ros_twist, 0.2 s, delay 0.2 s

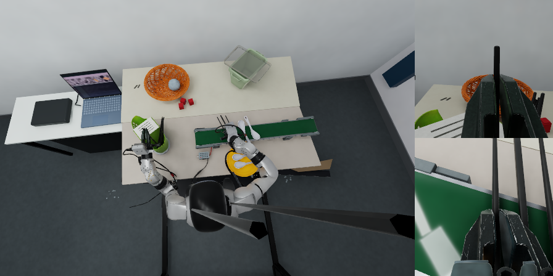R 365 -132 77, 69 25 -68, 31 -95 -4, 5. L 353 260 260, 97 -3 24, -5 -100 7, 4. Camera 53 -4 987, 30 -2 -95, -12 -99 -1

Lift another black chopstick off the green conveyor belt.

right_twist: {linear: {x: 0.000, y: 0.084, z: 0.073}, angular: {x: 0.12, y: -0.38, z: 0.15}}
right_gripper: {position: 0.000}
left_twist: {linear: {x: -0.008, y: -0.001, z: -0.003}, angular: {x: 0.00, y: 0.00, z: 0.00}}
left_gripper: {position: 0.028}
